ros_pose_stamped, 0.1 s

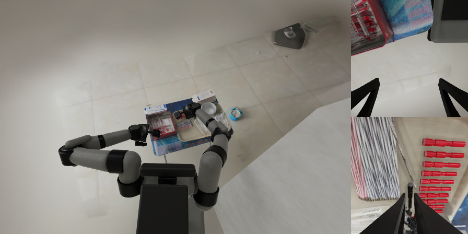R 550 -115 20, 4 1 -100, 92 39 5, 13. L 316 176 147, 5 0 -100, -100 3 -5, 89. Camera -163 -24 1222, 51 0 -86, 2 -100 1
right_pose: {position: {x: 0.5501, y: -0.1146, z: 0.0199}, orientation: {x: 0.553, y: 0.833, z: 0.018, w: 0.015}}
right_gripper: {position: 0.0129}
left_pose: {position: {x: 0.3158, y: 0.1763, z: 0.1470}, orientation: {x: -0.697, y: 0.717, z: -0.015, w: 0.018}}
left_gripper: {position: 0.0892}

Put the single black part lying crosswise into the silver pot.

right_pose: {position: {x: 0.5497, y: -0.1136, z: 0.0114}, orientation: {x: 0.552, y: 0.834, z: 0.018, w: 0.013}}
right_gripper: {position: 0.0144}
